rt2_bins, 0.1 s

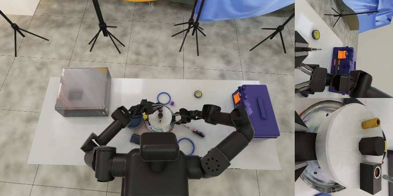R 351 -163 104, 3 70 -71, 100 -4 0, 52. L 405 -48 241, 28 -94 -21, -96 -28 -1, 8. Camera -19 35 1404, 38 1 -92, 3 -100 0

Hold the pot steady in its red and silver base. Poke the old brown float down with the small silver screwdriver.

0 128 128 128 128 128 128 228 127 128 126 128 128 128 255
